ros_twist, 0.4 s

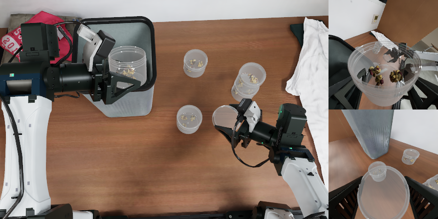R 291 -156 148, 55 75 -37, 79 -61 -6, 83. L 324 106 373, 23 -88 -41, -78 -42 46, 80. Camera 26 37 922, 36 -1 -93, -4 -100 0

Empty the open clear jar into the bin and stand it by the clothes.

right_twist: {linear: {x: 0.070, y: -0.047, z: -0.191}, angular: {x: -0.28, y: 0.00, z: -0.29}}
right_gripper: {position: 0.042}
left_twist: {linear: {x: 0.152, y: 0.050, z: 0.014}, angular: {x: -0.44, y: 1.27, z: 0.59}}
left_gripper: {position: 0.039}
